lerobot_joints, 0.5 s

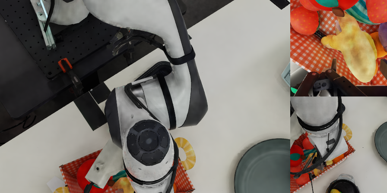R joints 3 26 -16 -122 14 149 -46, 561 -133 86, 1 0 -100, -40 92 0, 75. Camera 714 -257 1049, -33 24 -91, 60 80 0
{"j1.pos": 2.8, "j2.pos": 26.5, "j3.pos": -15.6, "j4.pos": -121.9, "j5.pos": 14.0, "j6.pos": 148.7, "j7.pos": -46.3, "grip.pos": 85}

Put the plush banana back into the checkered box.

{"j1.pos": 5.3, "j2.pos": 13.0, "j3.pos": -19.1, "j4.pos": -122.4, "j5.pos": 6.1, "j6.pos": 135.6, "j7.pos": -40.7, "grip.pos": 100}
